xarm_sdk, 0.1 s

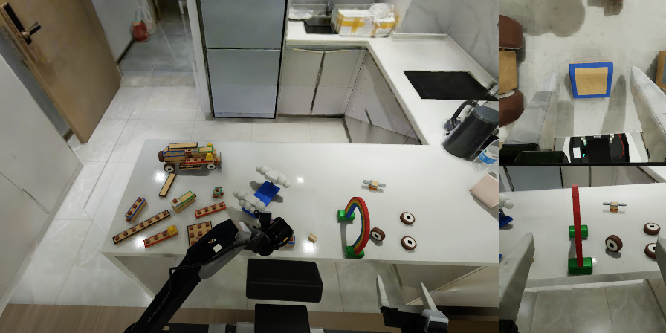R 137 -344 236, 100 -8 -2, -8 -100 -2, 99. L 341 10 33, 51 -2 -86, -4 -100 0, 56. Camera -76 50 957, 64 2 -77, 4 -100 1
right.set_servo_cartesian([137.4, -344.2, 236.4, -139.4, -88.7, -45.0])
right.set_gripper_position(850)
left.set_servo_cartesian([340.6, 9.8, 33.1, 179.7, -30.7, -2.2])
left.set_gripper_position(478)

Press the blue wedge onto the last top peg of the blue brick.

right.set_servo_cartesian([137.4, -344.3, 236.4, -139.4, -88.7, -45.0])
left.set_servo_cartesian([346.0, 11.2, 18.5, 180.1, -30.1, -2.6])
left.set_gripper_position(480)
